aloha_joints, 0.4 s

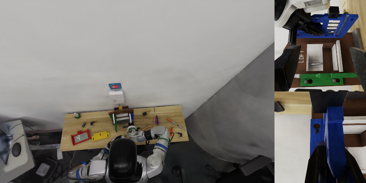R joints -79 -35 103 -18 -74 21 70, 288 -16 138, 69 10 -71, -15 99 0, 8. L joints 4 52 -51 -13 67 10 34, 177 57 136, 75 -66 -7, -5 6 -100, 64. Camera 30 -40 1205, 43 -2 -90, -1 -100 2
[0.064, 0.915, -0.891, -0.236, 1.165, 0.180, 0.602, 0.78, -1.375, -0.605, 1.798, -0.315, -1.290, 0.360, 1.218, 0.10]

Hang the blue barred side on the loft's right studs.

[0.064, 0.915, -0.891, -0.236, 1.165, 0.180, 0.602, 0.80, -1.397, -0.603, 1.778, -0.291, -1.249, 0.345, 1.194, 0.00]
